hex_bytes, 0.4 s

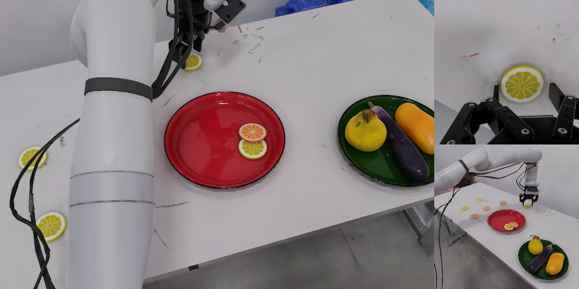R -97 684 751, -15 98 9, -53 0 -85, 66. Camera 707, -3 81 58, 100 4 0

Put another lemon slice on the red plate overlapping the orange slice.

7FF7F288C800800800404
